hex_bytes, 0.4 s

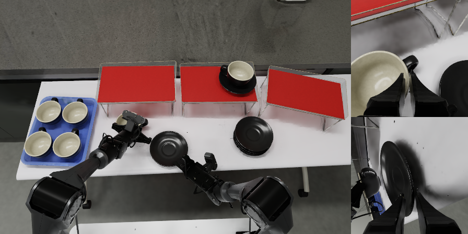R 52 904 293, -54 55 63, 35 83 -42, 16. L -120 852 422, 25 68 69, 92 5 -39, 6. Camera 936, 3 88 48, 100 -3 0

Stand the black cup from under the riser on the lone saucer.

9B77E06A26F28F98BCD7B800800800800800800FFF
